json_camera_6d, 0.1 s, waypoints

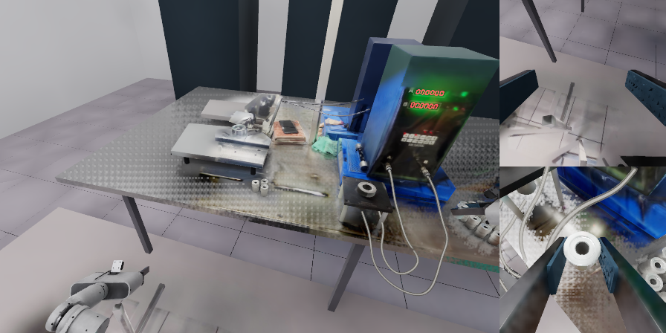R 640 130 722, -35 22 91, 87 -29 41, 30. L -412 362 829, -1 12 99, 100 -1 1, 94. Base. Camera 646, 1 -81 -58
{"right": {"position": [0.640, 0.130, 0.722], "rotation": [-0.352, -0.932, 0.085, 0.867, -0.290, 0.406], "gripper": 0.030}, "left": {"position": [-0.412, 0.362, 0.829], "rotation": [-0.013, -0.993, 0.120, 1.000, -0.012, 0.008], "gripper": 0.094}, "base": [0.000, 0.000, 0.000]}

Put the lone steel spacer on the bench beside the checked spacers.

{"right": {"position": [0.568, 0.081, 0.712], "rotation": [-0.361, -0.929, 0.077, 0.862, -0.302, 0.407], "gripper": 0.000}, "left": {"position": [-0.412, 0.362, 0.829], "rotation": [-0.014, -0.993, 0.119, 1.000, -0.013, 0.009], "gripper": 0.094}, "base": [0.000, 0.000, -0.002]}
